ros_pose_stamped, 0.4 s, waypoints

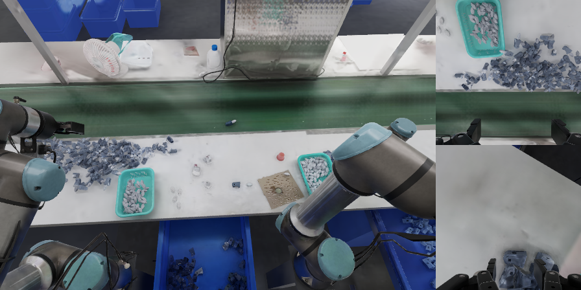R 383 -689 69, 0 0 -100, -50 87 0, 51. L 381 440 428, 48 -1 -88, 2 100 -1, 87. Camera -93 -2 1047, 54 -4 -84, -5 -100 1
right_pose: {position: {x: 0.3830, y: -0.6887, z: 0.0690}, orientation: {x: -0.257, y: 0.966, z: 0.001, w: 0.000}}
right_gripper: {position: 0.0513}
left_pose: {position: {x: 0.3810, y: 0.4396, z: 0.4281}, orientation: {x: 0.006, y: 0.969, z: -0.006, w: 0.247}}
left_gripper: {position: 0.0875}

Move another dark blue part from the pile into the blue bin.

right_pose: {position: {x: 0.3828, y: -0.6889, z: 0.0181}, orientation: {x: -0.258, y: 0.966, z: 0.001, w: 0.000}}
right_gripper: {position: 0.0508}
left_gripper: {position: 0.0876}
